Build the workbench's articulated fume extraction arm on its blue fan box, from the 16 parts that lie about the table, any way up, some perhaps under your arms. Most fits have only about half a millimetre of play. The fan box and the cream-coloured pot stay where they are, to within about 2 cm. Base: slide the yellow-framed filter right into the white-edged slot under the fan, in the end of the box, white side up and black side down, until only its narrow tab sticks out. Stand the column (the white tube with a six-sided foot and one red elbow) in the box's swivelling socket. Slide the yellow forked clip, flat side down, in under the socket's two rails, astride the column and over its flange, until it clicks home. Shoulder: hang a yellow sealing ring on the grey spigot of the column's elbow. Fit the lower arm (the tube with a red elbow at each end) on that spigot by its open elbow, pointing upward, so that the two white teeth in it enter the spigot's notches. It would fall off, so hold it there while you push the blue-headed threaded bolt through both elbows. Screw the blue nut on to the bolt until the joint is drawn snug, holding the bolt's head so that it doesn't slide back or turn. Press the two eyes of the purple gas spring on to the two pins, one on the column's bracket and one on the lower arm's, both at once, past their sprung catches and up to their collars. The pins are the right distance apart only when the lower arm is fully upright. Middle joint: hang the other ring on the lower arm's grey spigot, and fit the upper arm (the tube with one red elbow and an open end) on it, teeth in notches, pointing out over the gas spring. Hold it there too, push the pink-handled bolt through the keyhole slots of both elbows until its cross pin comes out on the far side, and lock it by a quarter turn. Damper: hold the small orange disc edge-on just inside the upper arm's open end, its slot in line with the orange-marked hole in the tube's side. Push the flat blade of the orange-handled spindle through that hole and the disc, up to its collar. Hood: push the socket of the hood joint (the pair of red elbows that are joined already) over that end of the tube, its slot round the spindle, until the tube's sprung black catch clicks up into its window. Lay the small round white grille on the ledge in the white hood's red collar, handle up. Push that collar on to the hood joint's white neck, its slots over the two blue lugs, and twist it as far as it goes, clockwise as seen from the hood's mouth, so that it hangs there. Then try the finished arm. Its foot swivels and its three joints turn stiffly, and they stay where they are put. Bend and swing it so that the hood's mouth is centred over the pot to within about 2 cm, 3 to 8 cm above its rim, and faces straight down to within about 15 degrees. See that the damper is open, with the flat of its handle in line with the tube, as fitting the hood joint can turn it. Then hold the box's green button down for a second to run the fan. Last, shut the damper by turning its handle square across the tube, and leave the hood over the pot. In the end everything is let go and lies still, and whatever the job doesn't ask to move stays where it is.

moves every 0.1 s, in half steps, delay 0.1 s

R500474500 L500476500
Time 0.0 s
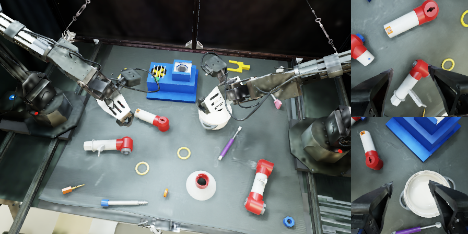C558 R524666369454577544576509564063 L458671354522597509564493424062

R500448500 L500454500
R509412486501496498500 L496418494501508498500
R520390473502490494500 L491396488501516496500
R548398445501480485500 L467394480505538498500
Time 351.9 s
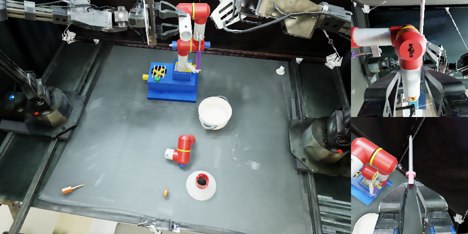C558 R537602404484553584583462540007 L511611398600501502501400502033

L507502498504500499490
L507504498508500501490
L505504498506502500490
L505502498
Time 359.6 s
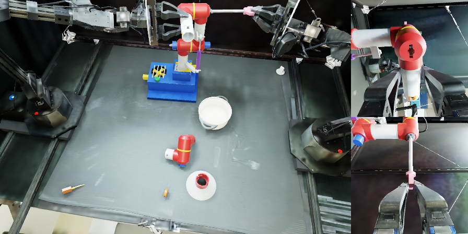C558 R557612411413497549502400498007 L512612398600501501501400499033

R497498503
hold
hold
hold
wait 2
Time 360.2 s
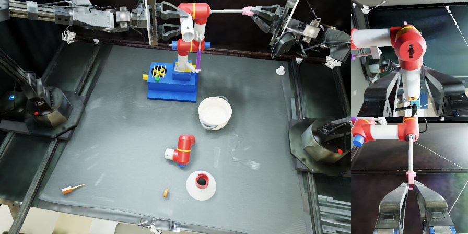C558 R557613411413497549502400497007 L512612398600501501501400499033

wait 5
R496498499
R494498498
R494498500500502500493
R494498500
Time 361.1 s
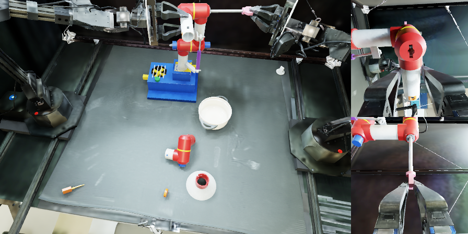C558 R556612412413497549502400497007 L512612398600501501501400499033

R496498499
hold
hold
hold
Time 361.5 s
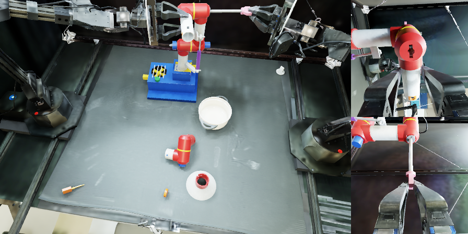C558 R555612412413497550502400497007 L512612398600501501501400499033

R491500501
R483500500
R478498501
R478498501
R485500501
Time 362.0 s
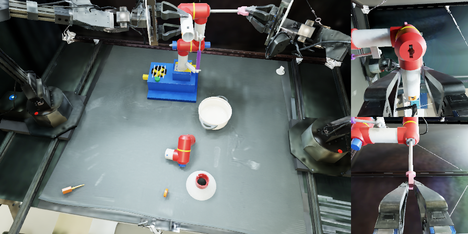C558 R552612411413497550502400497007 L512612398600501501501400499033

R487498502
R487498502
R487498500
R492498499
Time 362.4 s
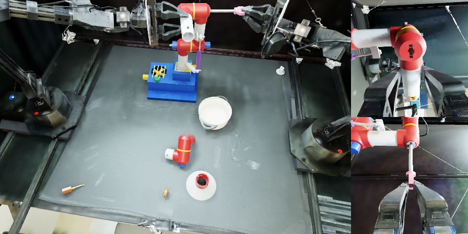C558 R550612411413497550502400497007 L512612398600501501501400499033

R494498500
R493498502
R493498502
R496500501
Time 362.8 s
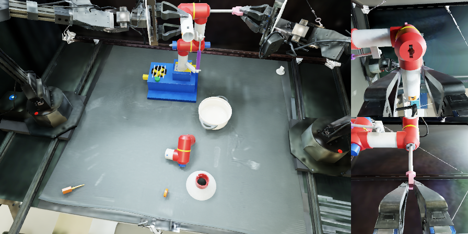C558 R548612411413497550502400497007 L512612398600501501501400499033

hold
hold
hold
R491498501
R484498503
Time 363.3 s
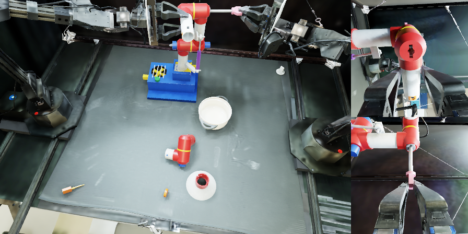C558 R548612411413497550502400497007 L512612398600501501501400499033

R478500501
R480500501
R485500501
R487500502
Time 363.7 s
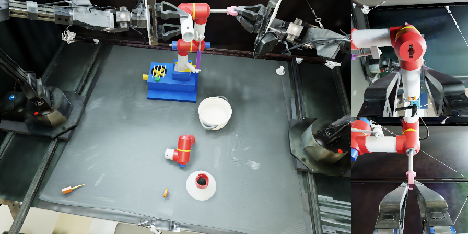C558 R544612411413497550502400497007 L512612398600501501501400499033

R487500502
R491498501
R493500502
R495500502
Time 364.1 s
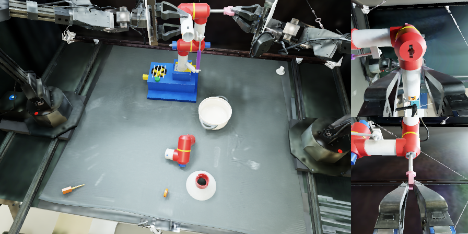C558 R542612411413497550502400497007 L512612398600501501501400499033

R495500502
R495500502
hold
hold
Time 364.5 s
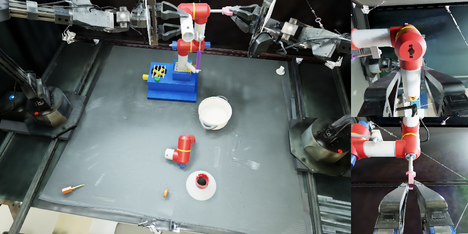C558 R541612412413497550502400497007 L512612398600501501501400499033

hold
hold
R500500500
R497500501
hold
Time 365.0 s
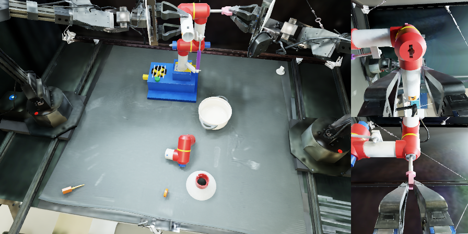C558 R541612412413497550502400497007 L512612398600501501501400499033

R497502501
R496500501
hold
R496500501
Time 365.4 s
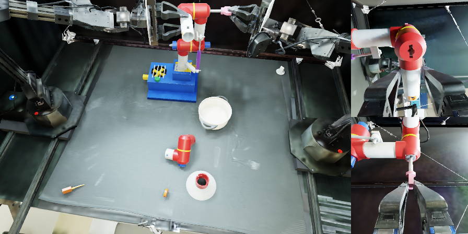C558 R540612412413497550502400497007 L512612398600501501501400499033

R496500499
R496500499
R496500501498500499494
R496500501489500500493
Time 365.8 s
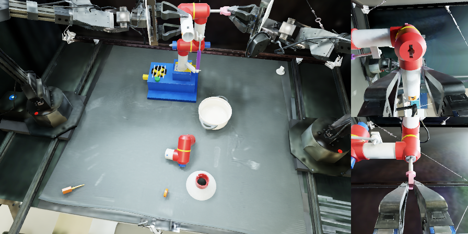C558 R539612412413497550502400497007 L512612398600501501501400499033

R496500501481500499493
R496500499504500499494
R496500499528500499494
R498500499514500503493
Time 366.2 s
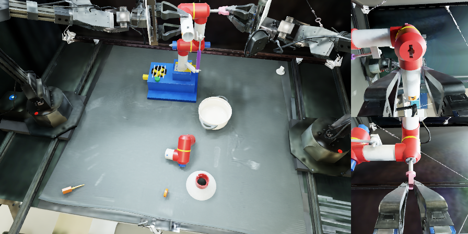C558 R538612412413498550501400497007 L512612398600501501501400499033

R500504500490500503493
R501504498487500502493
hold
hold
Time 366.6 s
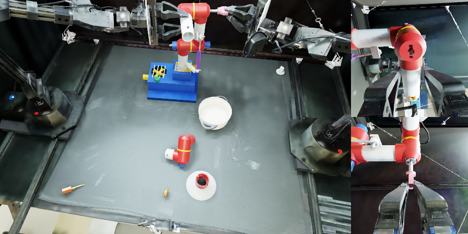C558 R538612412413497550502400498007 L512612398600501501501400499033

hold
hold
R500500500492500499493
R498500499484500498493
